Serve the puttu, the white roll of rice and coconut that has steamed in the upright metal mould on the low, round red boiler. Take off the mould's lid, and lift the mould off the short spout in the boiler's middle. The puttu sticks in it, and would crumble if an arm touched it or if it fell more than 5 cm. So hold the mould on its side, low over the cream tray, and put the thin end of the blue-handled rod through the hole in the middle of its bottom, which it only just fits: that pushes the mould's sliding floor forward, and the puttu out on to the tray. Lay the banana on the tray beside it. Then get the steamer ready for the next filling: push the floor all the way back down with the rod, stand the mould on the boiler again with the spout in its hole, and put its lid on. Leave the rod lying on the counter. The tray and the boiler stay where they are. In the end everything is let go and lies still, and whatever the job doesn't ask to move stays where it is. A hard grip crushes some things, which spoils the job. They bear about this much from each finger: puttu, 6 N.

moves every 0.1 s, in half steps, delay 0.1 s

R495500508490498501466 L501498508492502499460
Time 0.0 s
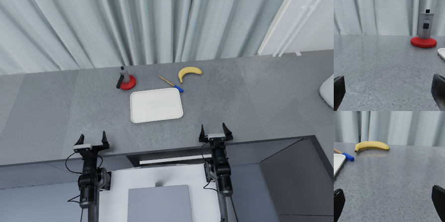C560 R556704351497510599600492504100 L404705339486511598599501514100

R493502514478498502466 L505496516482504499460
R486498527466496503481 L510488533472508496460
R481480539460494505500 L517470545470510496478
R474466556458494505500 L521460566468512496491
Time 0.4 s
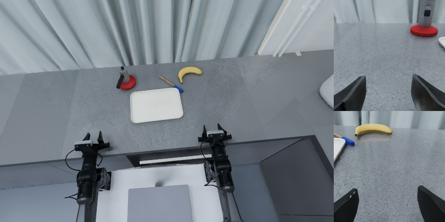C560 R555709353495527596600494507067 L405708342488524596599502512049

R469466568456494505500 L526458580468514496500
R462468581456496505500 L533454601470516496500
R457470591456500505500 L537450615472516496500
R454470607458504501500 L541444627478516496500
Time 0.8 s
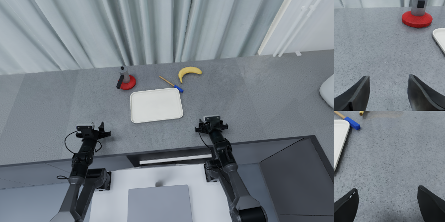C560 R549708363490554584599500512067 L409703355496544589600502504044

R451470617462508499500 L542442634484514497500
R448470626468514498500 L544440636492512497500
R446472632472520496500 L546442636496512498500
R445468638480526495500 L546434634502510496500
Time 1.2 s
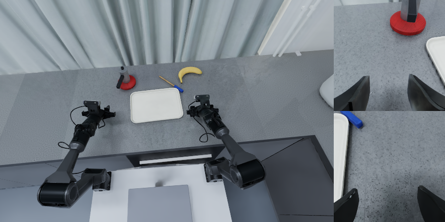C560 R540709382493574566600503507067 L415699378503557582600502496044

R447466638487532491500 L544430632504510498500
R452462637497536492500 L546426630508508497500
R454456633505542492500 L547420628512508497500
R460448629512546495500 L547414626516506495500
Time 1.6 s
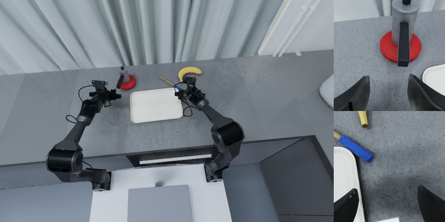C560 R528712405505582557600500491067 L421695402507559580600501491044

R464440626518548495500 L545408622518506495500
R473434614526548498500 L540408601520506496500
R480426603532548500500 L536406583522504496500
R492418582534544503500 L525410542520504496500
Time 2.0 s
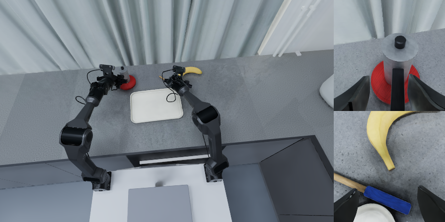C560 R516716427519580557595501468067 L427693424509557582599501488044

R501408564534538505500 L515412509518502495500
R518400533526526500500 L511412489516502497500
R529396510520518498500 L509410485516502497500
R534392497518512495500 L509410485516502495500
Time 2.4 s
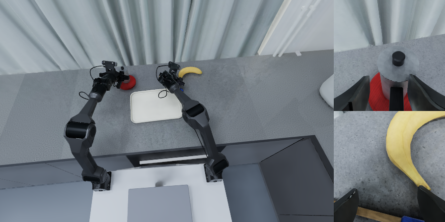C560 R510720437525576560589507455067 L428694430510557582599501488044

R536390495518510495500 L509410485516500495500
R535390495518510495500 L507418484516500497500
R535390495516510495500 L505434486512500497500
R531400494516508497500 L503462492508500499500
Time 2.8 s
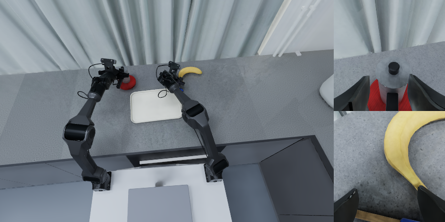C560 R512718438527575561588506453067 L429686429511552585599500487044

R523420494512506499500 L500486496
R512450497508502501500
R506480498
R502496500
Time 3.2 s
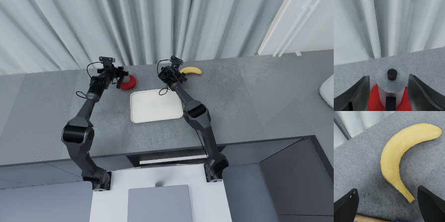C560 R514706437529571564587509451067 L430682428511550586599500487044

hold
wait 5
R509520517 L505518516
R518536533498500498500 L512532533498502500500
R524558554 L514542549
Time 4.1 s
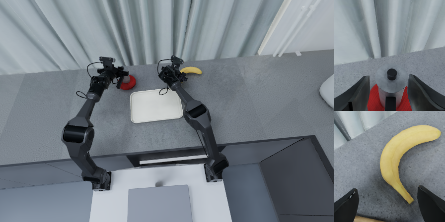C560 R515706438530570564587508451067 L430683429511550586599500487044

R527576568 L516546559
R525578568 L512534551
R523574566 L509520543
R514556553 L504504526
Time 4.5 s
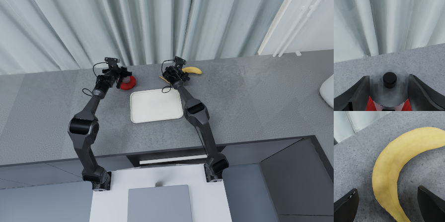C560 R521718448532571563586506450067 L432692436511553584599500487044

R507540541504498502500 L503494514
R498520524 L501494508
R491506513504496504500 L500494506
R489496509504496504500 L500494506
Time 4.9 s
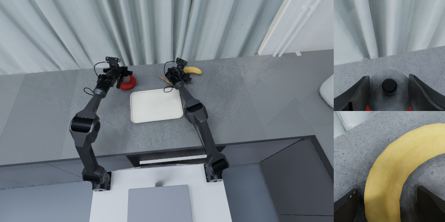C560 R524725453532571563586505450067 L432693438511552585599500487044

R491494509504498504500 L502494506
R491494507504498504500 L500494504
R494498506 L500496502
R496502504 L500496502
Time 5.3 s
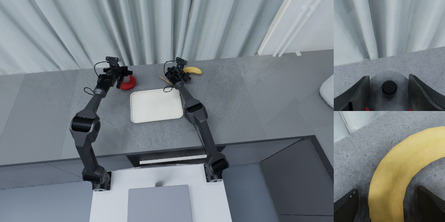C560 R523724454531570564587506451067 L432693439511552585599500487044

R496502504 L500496502
hold
hold
hold
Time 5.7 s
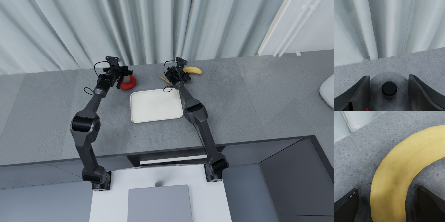C560 R523725454530571564587507451067 L432692439511551585599500487044

hold
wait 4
R500498500500500500460 L500496500
R500496500500500500460 L500490500
R500496498500500500460 L500492498
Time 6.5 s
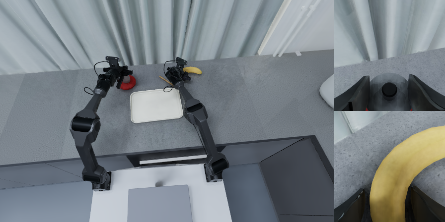C560 R523724454530570564587507451045 L432692439511551585599500487044

R500498498500500500461 L498498498
R502498498500500500462 L498504496
R502498498500500500462 L498504496
L498504496
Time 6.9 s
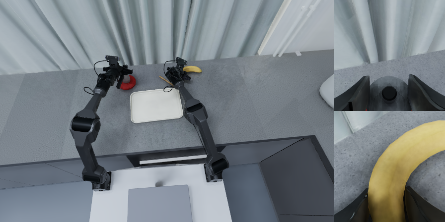C560 R523725454530571564587508451038 L433691439511550586599501486044

L498504496
L498504496
L498502498
L500502498
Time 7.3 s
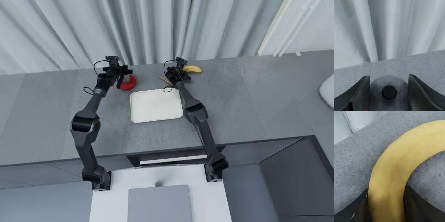C560 R523725454530571564587508451038 L433691439511551585599501486044

hold
hold
hold
R500488498 L500498500500502500460
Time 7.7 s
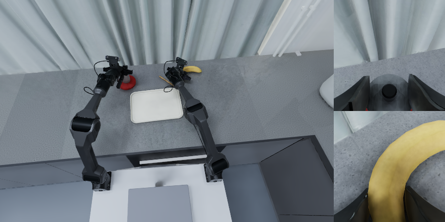C560 R523725454530571564587508451038 L432691439511551585599501486044

R502478498 L500498500500502500460
R502462498 L498488500500500500471
R500450498 L498478500500500500485
R497452488496494496490 L498462500500500498485
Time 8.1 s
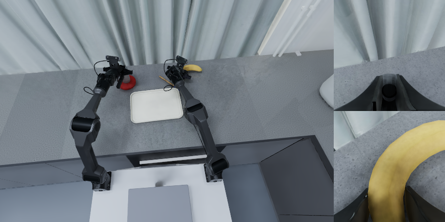C560 R523720454530570565587509451038 L433691439512552585599501485015

R494464475492488493490 L498450500502500498485
R479484454487476491490 L479442492504496498490
R467488437483466493490 L459438487506490498490
R450490422484454495490 L416458474512482499490
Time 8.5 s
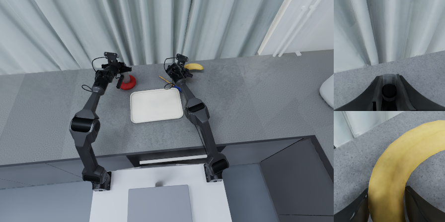C560 R524715449529573562590502456038 L432684438512552585599501486015

R441494411486446497490 L376478465516474499490
R432500395490440499490 L366532464514472501490
R426504386492438501490 L374576470508472501490
R421506376498436506490 L399614476500478502490
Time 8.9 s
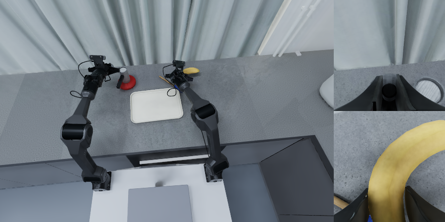C560 R518713432514578561598497482038 L413683432499547588600501500015

R418508367501434510490 L419634482496484500490
R416512363507434513490 L431636483494488500490
R414514365511436515490 L435638487494488500490
R413518371513440517490 L450626492494492498490
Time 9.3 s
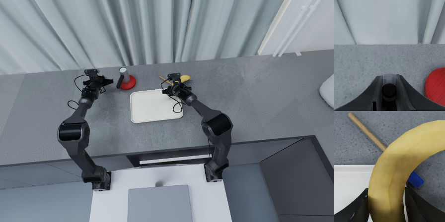C560 R508712409489577562598500518038 L399703427490549586599502510015

R415524375515442517490 L466610495496494498490
R434548417509460515490 L484578499
R451568458503476514490 L492556501
R467568489497490512490 L496534502
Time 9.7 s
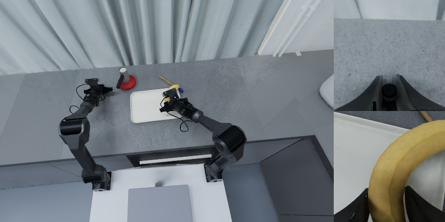C560 R499715390467572561589502546038 L394719425488552585599501513015

R472558502497494510490 L496522502
R477546506495498508490 L496516502
R481536509494500506490 L496516500
R483530509494502506490 L496516500
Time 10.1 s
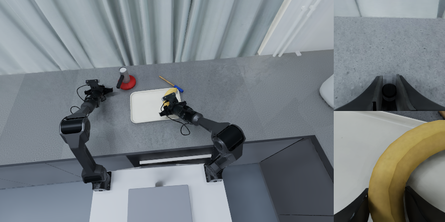C560 R498720388462570561587504550038 L394720426488551585599501513015

R483528507494502506490 L496516500
R483528507494502506490 L496514500
R483530507494502506490 L496510500
R486524505494502504490 L498504500
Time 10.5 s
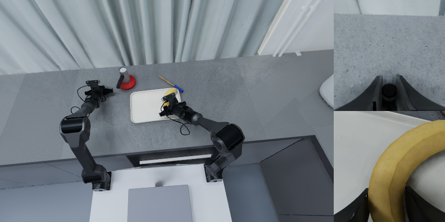C560 R497721389462570560587504549038 L394722426488552585599501513015

R490512505
R492502503
R494496502
R496496500
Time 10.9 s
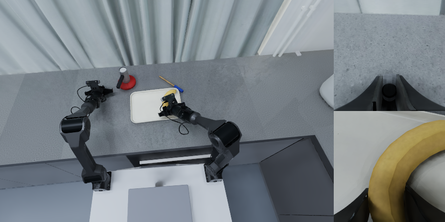C560 R496724389462571559587506548038 L394722426488552585599501513015

R496498500
hold
hold
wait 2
R502500500500500500523 L500500500500502500529
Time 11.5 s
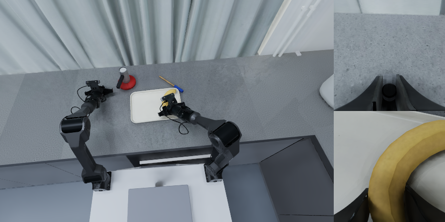C560 R496723389462571559587507548038 L394722426488552585599501513015

R502500500500500500523 L500500500500502500529
R500500500500500500518 L500500500500500500522
hold
hold
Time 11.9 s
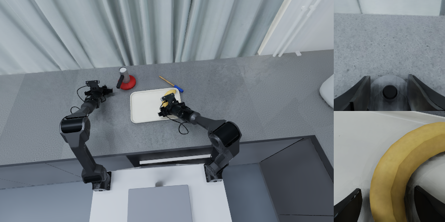C560 R496723389462571559587507548059 L393722426488551585599501513043

hold
hold
R505472492 L505480484
R509444487502502498500 L508458471
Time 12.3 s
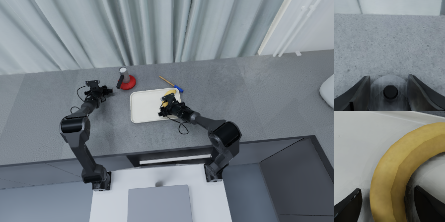C560 R496723389462571559587507549059 L393722426488551585599501513043

R521404482506502496500 L523424458510504501500
R532376480510504497500 L538398453520508503500
R559422516531496492500 L556384454532514504500
R580480554547492491500 L567374459542518505500
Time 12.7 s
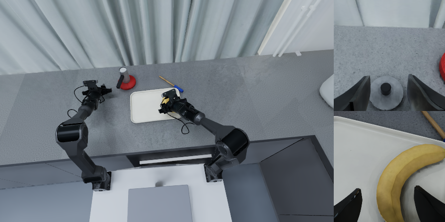C560 R498708388462567563587504549059 L396710419489545588599500512043

R585518575547490493500 L573370463548520506500
R562526557530486496500 L552412478532514504500
R558532561522478502500 L552412478534516505500
R565542567511468511500 L571432465536522503500
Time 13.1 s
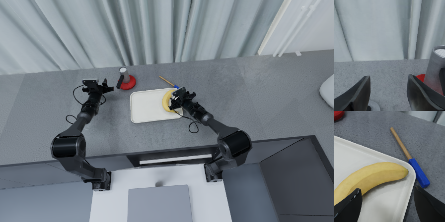C560 R511708399460552576585489552059 L406690414497524597600501503043

R575552574503458516500 L596440451544530501500
R565546563495454520500 L594506455528530500500
R558532557491456519500 L579570464510526499500
R536516533493472516500 L556600476494518498500
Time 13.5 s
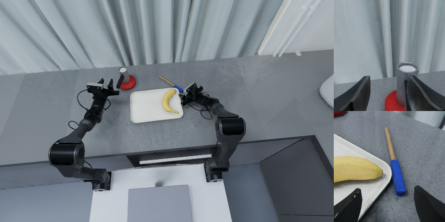C560 R522716412439546565571494570059 L419684406511505599599502489043

R519506513495490510500 L541606485488514499500
R510498507498502506500 L524572496492508499500
R507492509500508506500 L514540501496506500500
R511492511500510506500 L508518503
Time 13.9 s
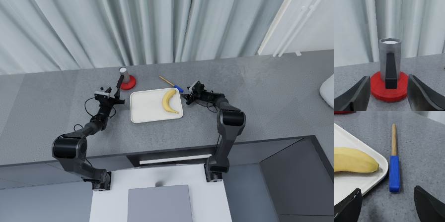C560 R524718413431546556562498579059 L425697403517509598598500482043

R511492511500510506500 L506514502
R509494509498508506500 L504516504
R508496507498508504500 L502516504
R506498504 L502512504
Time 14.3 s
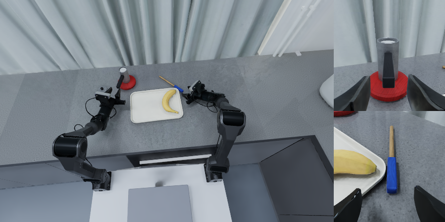C560 R524717414431545557563499577059 L426697403519508598598501481043

R504500502 L502508502
R504502502
hold
hold
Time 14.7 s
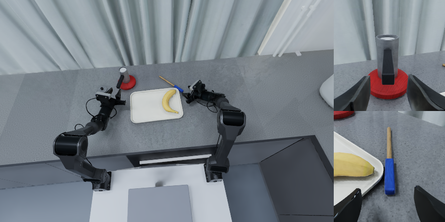C560 R525717415431544558565500576059 L426699403519509598598500481043

hold
hold
hold
R491512509500498500467 L506504529
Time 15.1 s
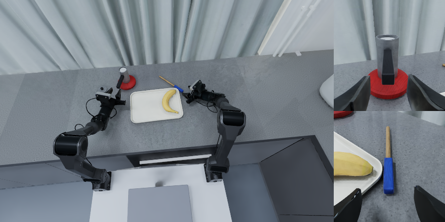C560 R525717415432544558565500576059 L426699403519509598598500481043

R484526521500498500467 L510506557
R476532526502498498482 L516506585
R470530530 L517504598
R472520524 L514504583
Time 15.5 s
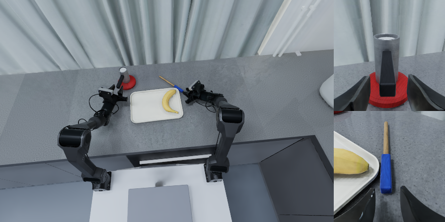C560 R524722417432545558566501576027 L428701413520510597598500480043

R474512520 L509500563
R483504513 L503494534
R487498509 L501486516
R492494505 L498482506
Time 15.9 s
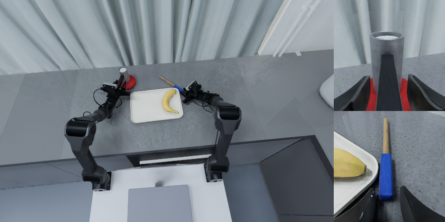C560 R521725420433545558566501575027 L430704422520511597598500480043

R492492503 L498480504
R492492503 L498480504
R492492503 L498480504
R492494501 L498482502
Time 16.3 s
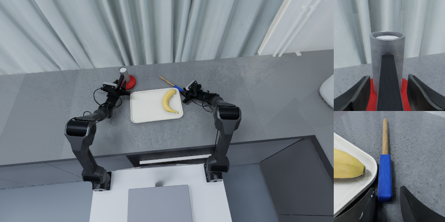C560 R521725420433545559566500575027 L430704423520511597598500480043

R494498500 L500486500
R496498500 L500486498
L500490498
L500494500
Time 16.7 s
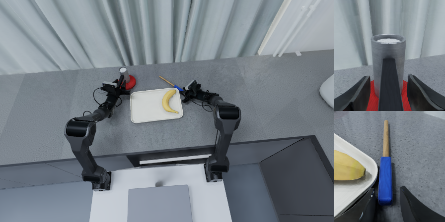C560 R520724420432545558565499576027 L430703423519510598598500481043

hold
hold
hold
hold
R498500498500498502473 L500500500500498500460
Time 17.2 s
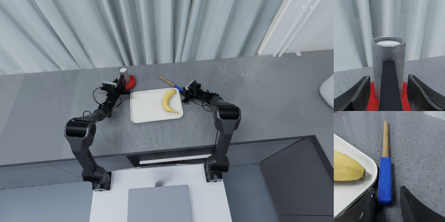C560 R520724420432545558565499576027 L430702423519510598598500481043

R498500498500498502473 L500500500500498500460
R498500500500500500485 L500500500500500500472
R500500500500500500485 L500500500500500500483
R502500500500500500485 L500500500500500500483
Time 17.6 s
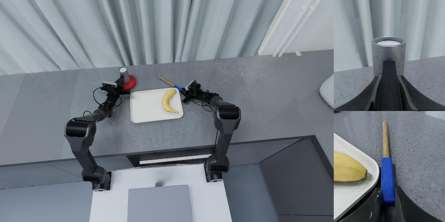C560 R520724420432544558564500577015 L430702423519510598598501481018

L500500500500500500483
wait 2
R504496504500504500490 L500498500
R507494509 L500494502
R515494517500510500490 L502490502502500500490
R522492524500516500490 L502484502504500498490
R528496528498520500490 L500476500506500498490
R532498532498522500490 L500468500508500499490
